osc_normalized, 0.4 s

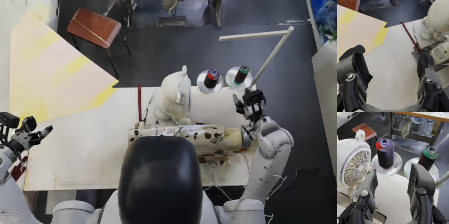R 470 -322 361, 89 38 -25, 39 -92 2, 48. L 351 446 385, 77 -47 -43, -41 -88 23, 72. Camera 62 -28 1394, 31 0 -95, -2 -100 0

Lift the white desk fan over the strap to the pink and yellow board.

[0.070, 0.221, -0.192, -0.114, -0.038, 0.318, 1.00, 0.061, -0.115, -0.012, -0.242, 0.376, -0.042, -0.19]
